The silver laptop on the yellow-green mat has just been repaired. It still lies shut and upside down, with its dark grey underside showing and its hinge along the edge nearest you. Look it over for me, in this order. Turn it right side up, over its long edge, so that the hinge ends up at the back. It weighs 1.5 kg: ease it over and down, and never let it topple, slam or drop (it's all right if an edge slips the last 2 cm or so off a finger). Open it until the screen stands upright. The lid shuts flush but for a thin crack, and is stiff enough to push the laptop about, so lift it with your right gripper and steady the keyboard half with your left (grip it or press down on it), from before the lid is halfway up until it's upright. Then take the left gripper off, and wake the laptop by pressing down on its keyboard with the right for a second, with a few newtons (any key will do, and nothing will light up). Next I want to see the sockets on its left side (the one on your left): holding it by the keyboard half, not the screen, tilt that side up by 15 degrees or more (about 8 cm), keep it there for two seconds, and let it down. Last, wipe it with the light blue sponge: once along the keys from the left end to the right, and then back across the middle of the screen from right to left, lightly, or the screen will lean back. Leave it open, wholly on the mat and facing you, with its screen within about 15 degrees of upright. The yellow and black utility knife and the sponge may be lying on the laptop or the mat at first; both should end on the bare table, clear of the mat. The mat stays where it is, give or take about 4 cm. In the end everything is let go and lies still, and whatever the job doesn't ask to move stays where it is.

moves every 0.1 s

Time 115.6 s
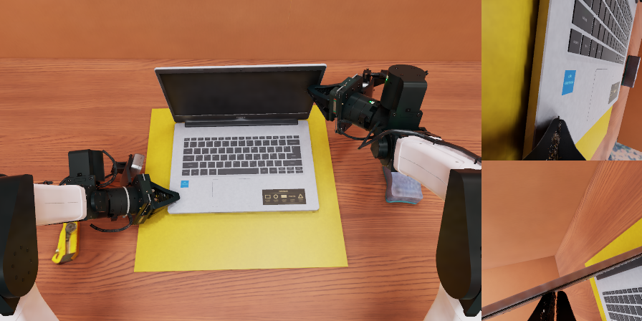C562 R532645370430529565515595474000 L464681326581550530547414517000

R498487513 L494545480487498513500
R498484514503499500500 L494545480487498513500
R498483514504499500500 L494545480487498513500
R498485508504499499500 L494545479487498513500
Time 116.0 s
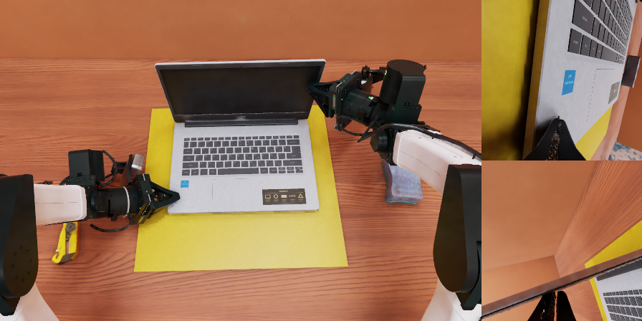C562 R532646371430530565515595472000 L464681326581550530547414517000

R499487503504499499500 L494545479486497513500
R498492493504500497500 L494545479486498513500
R498497483503500495500 L494545479486498513500
R496504472502501493500 L495539481488498513500
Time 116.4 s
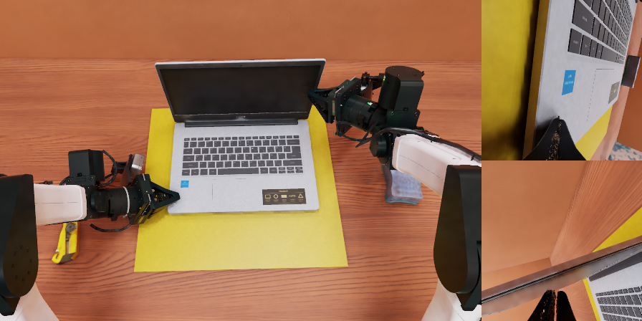C562 R532649370431533565517594470000 L464681326581550530547414517000

R492502466503501491500 L496532484490498512500
R486502468502502490500 L498519487494499511500
R483507472500504489500 L500506491497500510500
R487502482501504492500 L500505491497501509500
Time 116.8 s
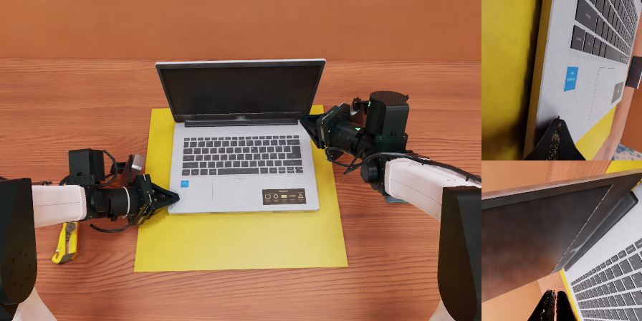C562 R528658358437544565525590463000 L464681325579554529550416519000

R488508486499506492500 L497497496500502505514
R487512488497509491500 L495488501503504501506
R485510488497508492500 L495484506506504500500
R485513489495510492500 L487487509506504498500
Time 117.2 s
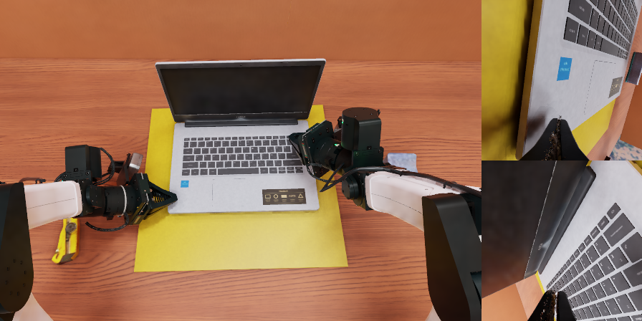C562 R524666353447554565531584455000 L463678324579555527551416520003

R487516490494511492500 L481488510505504496506
R489515491494511493500 L482492510506504496506
R491518493495509494500 L486499511506505495523
R495521494495508495500 L490506508503506494521
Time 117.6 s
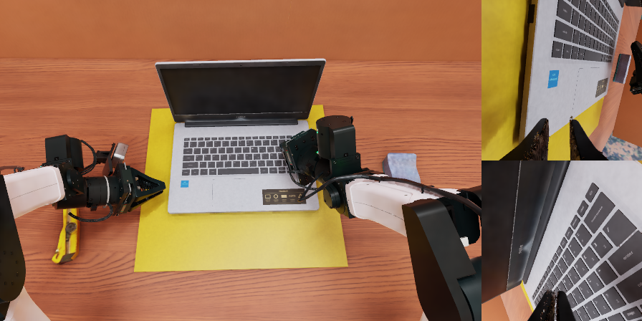C562 R520672351457561566533579448000 L457674328583549527546413517022

R495524494494507496500 L491507509502505494510
R495518495496505498500 L493506508503504496500
R495512497498503499500 L498505509503503496525
R496510498 L500505509502503495525
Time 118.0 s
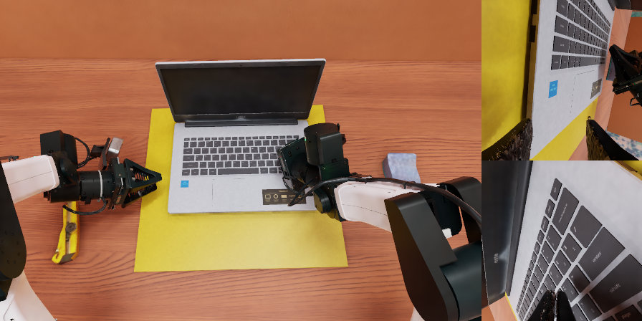C562 R519678350462565566532576444000 L454673331586545526542411514046

R495511497 L501506508501502495512
R494511497498500500500 L501507508501502495500
R494507496 L501507505500502496500
R494505498 L501507506500501497513
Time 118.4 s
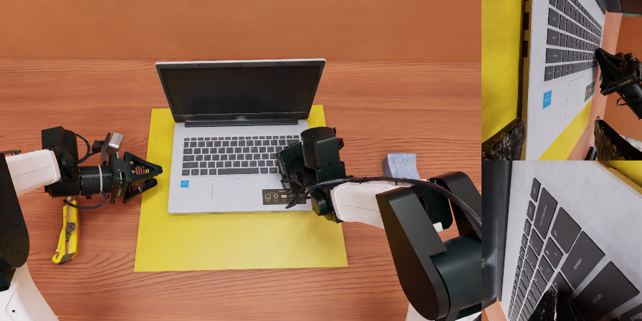C562 R519681350464566566532575442000 L454673334588541526539409512055

R494504499 L502507506500501497513
R494505498 L503508505499501497506
R494504498 L503509504499501497500
R495505497 L503510502
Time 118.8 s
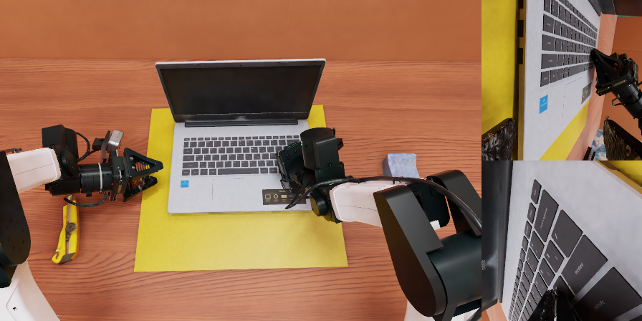C562 R519681351464565566532576443000 L454672335588538527537408511064

R495505496 L503510501
R495505496 L502510500
R495505496 L502509500
R495505495 L502510500
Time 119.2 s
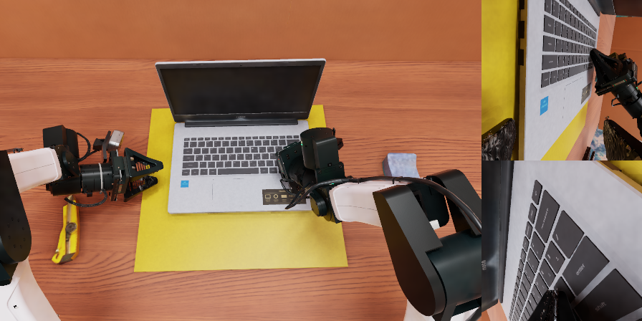C562 R519681351463565567532576443000 L455673335589538526536407511064

R495505495 L502508500
R496505496 L502505500
R496505496 L501501500
R497505496
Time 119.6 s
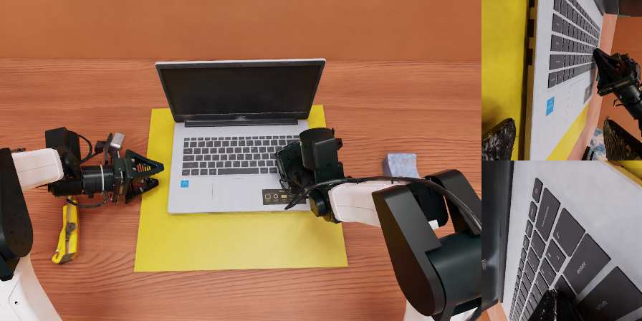C562 R518681351463565567532576443000 L455675335589538526536407512064

R497504496
R498504496
R498504497
R498504497
R498504497
R498504497
R498499497499500500500 L501501500
R497494497500500500500
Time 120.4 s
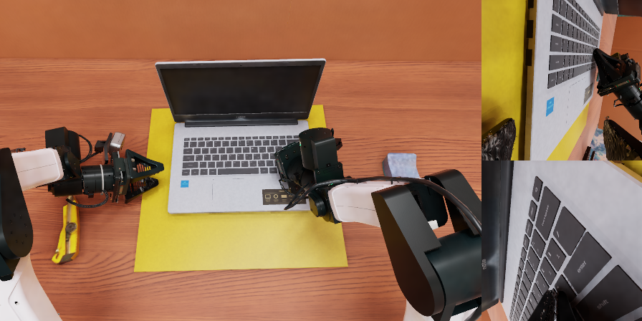C562 R518681351464565567531576443000 L455675335589538526536407512064

R496482498503500501500
R495469499505500502500
R494457495508502504514
R494446493512504506507
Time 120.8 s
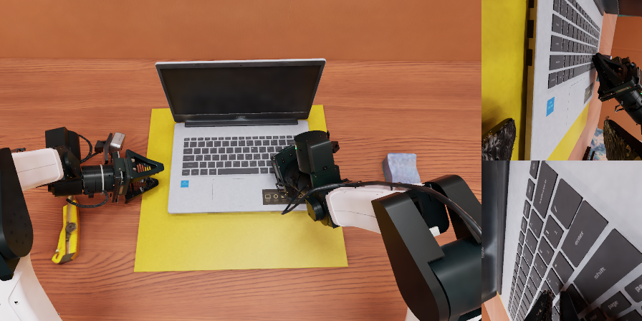C562 R516679347463565566532576443006 L455675335589538526536407512064

R494445486516509507510
R495450479517513508506 L500501500
R500465483512512506505
R503473481510515506513
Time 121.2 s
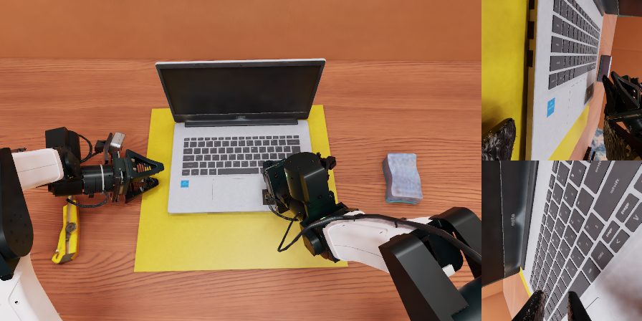C562 R511672338464556575525583450017 L455675336589538526536407512064

R504474478511517507513
R501474473511516508507 L500501500
R502475474512518508513
R503477474512519509512 L500501500
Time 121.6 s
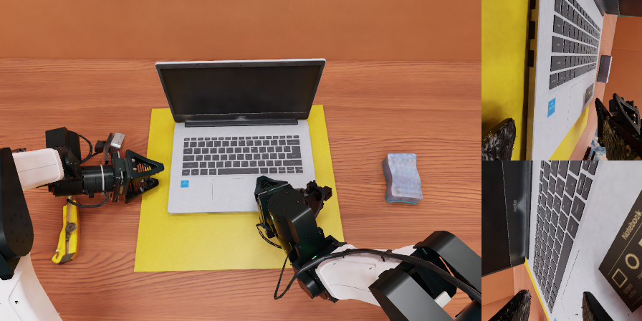C562 R507671326470549581517587454035 L455675336589538526536407512064

R505478478511518508506
R507483483510518508507 L501501500
R506487486510517508507
R505498492508513506500
